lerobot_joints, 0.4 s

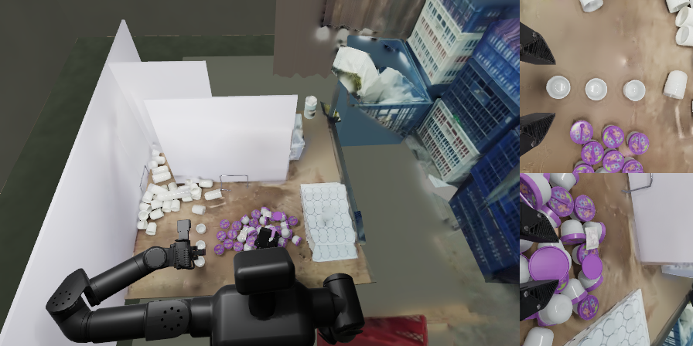R joints 6 -10 43 -118 -38 28 -76, 387 -68 89, 75 -25 -61, -30 -95 2, 45. L joints -105 92 -126 -146 132 24 65, 285 270 168, 31 0 -95, 6 -100 2, 59. Camera -109 13 1417, 53 -3 -85, -5 -100 0
{"right_j1.pos": 5.5, "right_j2.pos": -10.3, "right_j3.pos": 42.6, "right_j4.pos": -118.0, "right_j5.pos": -38.0, "right_j6.pos": 28.0, "right_j7.pos": -76.4, "right_grip.pos": 42, "left_j1.pos": -105.3, "left_j2.pos": 91.9, "left_j3.pos": -125.7, "left_j4.pos": -145.5, "left_j5.pos": 132.4, "left_j6.pos": 24.2, "left_j7.pos": 65.5, "left_grip.pos": 55}

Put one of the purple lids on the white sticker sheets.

{"right_j1.pos": 5.1, "right_j2.pos": -10.1, "right_j3.pos": 42.1, "right_j4.pos": -121.2, "right_j5.pos": -39.6, "right_j6.pos": 31.3, "right_j7.pos": -78.7, "right_grip.pos": 40, "left_j1.pos": -105.3, "left_j2.pos": 91.9, "left_j3.pos": -125.7, "left_j4.pos": -145.5, "left_j5.pos": 132.4, "left_j6.pos": 24.2, "left_j7.pos": 65.5, "left_grip.pos": 56}
